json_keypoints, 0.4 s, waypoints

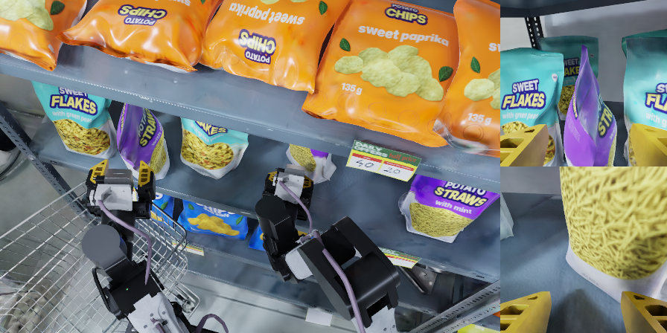R 398 74 35, 96 5 -28, 6 -100 3, 48. L 238 360 246, 96 27 5, 28 -96 -8, 57. Camera -92 34 1059, 43 12 -89, 27 -96 0
{"right": {"points": [282.7, 67.7, 68.4, 395.6, 107.8, 33.9, 399.8, 40.3, 35.7]}, "left": {"points": [123.1, 326.9, 240.7, 249.0, 323.1, 243.2, 227.7, 396.5, 249.5]}}

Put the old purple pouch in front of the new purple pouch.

{"right": {"points": [316.2, 43.7, 67.5, 428.7, 84.6, 32.5, 433.4, 16.4, 34.5]}, "left": {"points": [182.1, 346.5, 240.8, 308.0, 343.1, 243.1, 286.4, 416.5, 249.4]}}
